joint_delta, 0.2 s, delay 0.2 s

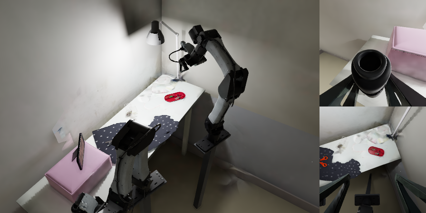R joints -13 78 99 -84 -6 -11, 278 -278 318, 47 -1 -88, -1 -100 0, 98. L joints 112 84 16 14 63 48, 54 500 68, 73 58 -36, 63 -77 3, 49. Camera -451 491 982, 58 -46 -67, -62 -79 0

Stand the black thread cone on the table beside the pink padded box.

L496528482554508505490
